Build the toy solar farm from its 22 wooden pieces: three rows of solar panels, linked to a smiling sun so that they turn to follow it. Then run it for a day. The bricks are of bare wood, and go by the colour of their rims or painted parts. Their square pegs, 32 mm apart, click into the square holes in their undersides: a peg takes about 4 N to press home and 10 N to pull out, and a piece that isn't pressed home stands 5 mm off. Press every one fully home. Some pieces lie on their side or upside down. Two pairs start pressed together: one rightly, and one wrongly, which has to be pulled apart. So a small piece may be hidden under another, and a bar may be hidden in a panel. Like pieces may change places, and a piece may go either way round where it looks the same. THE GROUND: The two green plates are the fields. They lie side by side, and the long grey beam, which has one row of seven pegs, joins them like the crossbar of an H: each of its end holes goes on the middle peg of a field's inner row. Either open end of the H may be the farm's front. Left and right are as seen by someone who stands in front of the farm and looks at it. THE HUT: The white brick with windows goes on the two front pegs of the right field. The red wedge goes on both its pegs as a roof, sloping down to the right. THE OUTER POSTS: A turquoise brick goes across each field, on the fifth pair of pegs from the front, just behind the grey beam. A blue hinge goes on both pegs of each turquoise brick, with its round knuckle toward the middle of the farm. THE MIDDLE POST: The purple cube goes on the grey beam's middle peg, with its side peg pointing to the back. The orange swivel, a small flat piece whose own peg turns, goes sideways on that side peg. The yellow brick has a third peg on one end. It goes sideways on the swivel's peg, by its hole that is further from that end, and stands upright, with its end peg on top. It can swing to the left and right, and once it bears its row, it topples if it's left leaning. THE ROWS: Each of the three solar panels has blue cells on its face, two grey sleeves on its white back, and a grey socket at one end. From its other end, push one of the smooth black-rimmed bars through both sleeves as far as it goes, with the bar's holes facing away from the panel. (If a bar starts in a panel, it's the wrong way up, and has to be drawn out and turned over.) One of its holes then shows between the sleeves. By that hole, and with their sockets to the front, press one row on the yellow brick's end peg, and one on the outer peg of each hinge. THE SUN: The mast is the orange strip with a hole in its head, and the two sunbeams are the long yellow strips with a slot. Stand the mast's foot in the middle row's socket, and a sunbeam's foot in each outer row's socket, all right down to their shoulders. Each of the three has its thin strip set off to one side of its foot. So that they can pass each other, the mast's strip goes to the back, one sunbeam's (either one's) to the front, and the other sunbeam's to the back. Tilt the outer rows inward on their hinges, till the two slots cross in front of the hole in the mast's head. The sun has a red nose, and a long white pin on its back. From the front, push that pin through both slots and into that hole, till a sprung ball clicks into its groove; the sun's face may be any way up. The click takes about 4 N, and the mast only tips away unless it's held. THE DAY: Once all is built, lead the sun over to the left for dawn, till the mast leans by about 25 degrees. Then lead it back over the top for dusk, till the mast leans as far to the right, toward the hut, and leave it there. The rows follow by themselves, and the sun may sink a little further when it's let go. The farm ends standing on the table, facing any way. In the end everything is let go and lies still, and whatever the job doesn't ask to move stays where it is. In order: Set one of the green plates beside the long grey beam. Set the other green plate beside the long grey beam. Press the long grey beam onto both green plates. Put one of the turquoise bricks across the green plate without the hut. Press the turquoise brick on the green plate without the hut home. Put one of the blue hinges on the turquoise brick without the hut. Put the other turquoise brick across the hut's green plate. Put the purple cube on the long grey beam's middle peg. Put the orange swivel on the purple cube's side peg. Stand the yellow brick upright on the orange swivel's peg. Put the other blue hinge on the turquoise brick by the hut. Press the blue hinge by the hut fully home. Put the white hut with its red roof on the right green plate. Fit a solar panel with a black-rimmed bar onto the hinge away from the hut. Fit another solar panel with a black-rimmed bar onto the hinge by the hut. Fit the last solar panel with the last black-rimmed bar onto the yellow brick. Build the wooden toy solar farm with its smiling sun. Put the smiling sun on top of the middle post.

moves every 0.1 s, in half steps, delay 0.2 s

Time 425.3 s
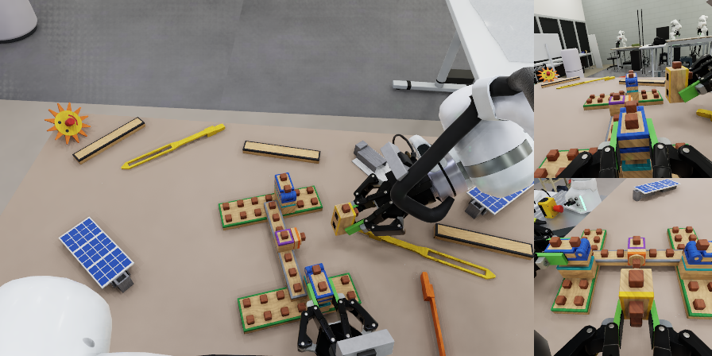C551 R539668360415550481478500598032e591560277 L523666327477501597597499523033e454582261

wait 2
L500502500
L500506500
L500510500
L500512500
L500514500
L500518500
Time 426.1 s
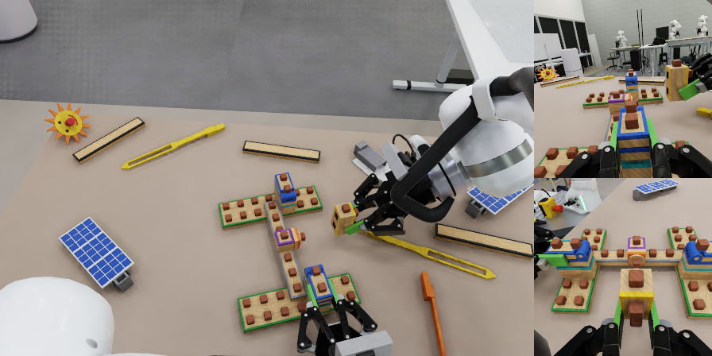C551 R539668360415550481478500598032e591560277 L523667327477500597597499523033e454582261

L500516500
L500514500
L500508500
L500504502
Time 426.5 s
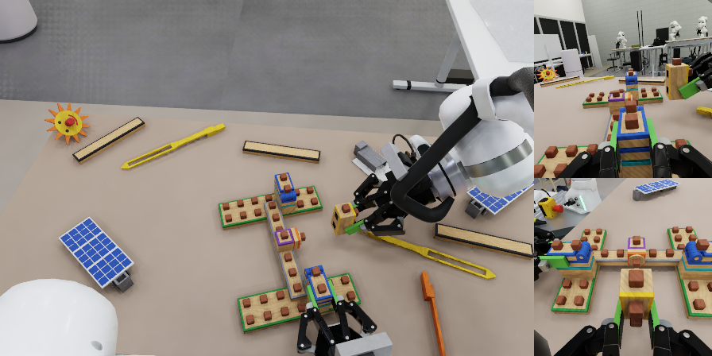C551 R539668360415550481478500598032e591560277 L523668327477500597597499523033e455583261

L500504502498502500517
L500504500498502500517
L500504500498500500517
L498500502500500500512
